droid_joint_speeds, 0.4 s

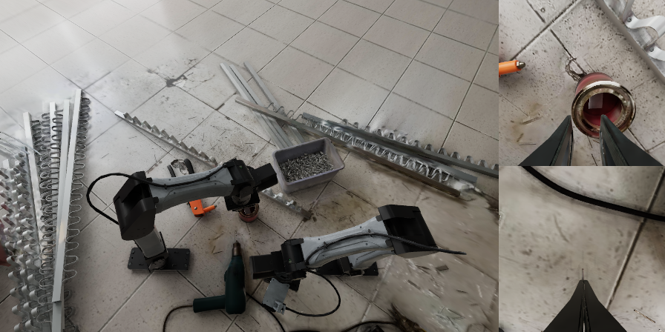R joints 99 82 44 -47 -9 -61, -64 -83 39, -17 6 -98, 33 94 0, 1. L joints -63 98 77 -66 -10 -80, 170 41 105, 17 4 -99, 29 -96 1, 26. Camera -154 0 911, 50 2 -87, 3 -100 0

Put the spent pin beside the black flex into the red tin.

[-0.07, -0.09, 0.19, -0.23, 0.05, 0.35, 1.00, 0.25, -0.34, -0.28, -0.03, 0.00, 0.21, 0.74]
